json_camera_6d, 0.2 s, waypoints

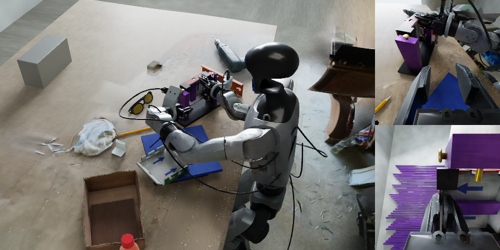R 53 -185 1569, -57 -55 61, -1 75 67, 5. L -5 -59 1414, 58 -20 79, 80 32 -50, 36. Camera 1047, 0 -75 -66
{"right": {"position": [0.053, -0.185, 1.569], "rotation": [0.823, -0.373, 0.429, -0.009, 0.747, 0.665], "gripper": 0.005}, "left": {"position": [-0.005, -0.059, 1.414], "rotation": [0.154, -0.924, -0.351, 0.801, 0.324, -0.504], "gripper": 0.036}}

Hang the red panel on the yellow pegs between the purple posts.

{"right": {"position": [0.054, -0.184, 1.569], "rotation": [0.822, -0.373, 0.430, -0.008, 0.748, 0.664], "gripper": 0.000}, "left": {"position": [-0.005, -0.059, 1.414], "rotation": [0.152, -0.923, -0.355, 0.801, 0.325, -0.502], "gripper": 0.036}}
